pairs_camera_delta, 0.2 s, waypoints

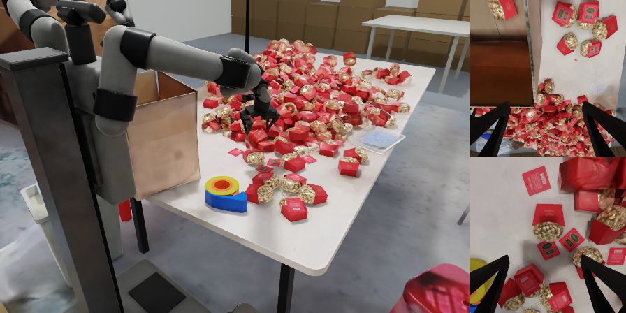R 85 -102 1300, -10 77 63, 88 -23 42, 89. L -362 -370 1309, 19 79 59, -58 -40 71, 89. Camera 705, 0 -87 -49

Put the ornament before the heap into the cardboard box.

R: position x=+3 y=+26 z=+26 rotation rx=+0.1 ry=+0.7 rz=-0.1 grip=+1 | L: position x=+0 y=+0 z=+0 grip=+1
